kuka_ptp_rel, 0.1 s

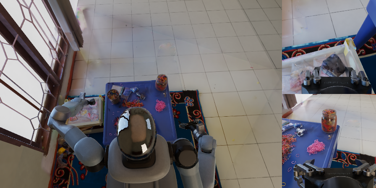R joints -110 77 72 135 17 -33 -38, 299 -342 561, 78 19 -60, 24 -97 0, 104. L joints -14 -46 100 -50 -106 11 9, 607 432 303, 47 -11 -87, -22 -97 0, 60. Camera -139 -14 1738, 49 -1 -87, -6 -100 -2

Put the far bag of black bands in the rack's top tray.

L: PTP_REL {A1 0.97, A2 -0.42, A3 -0.37, A4 0.89, A5 -0.67, A6 -0.52, A7 -0.06}
L: GRIP(44.4)
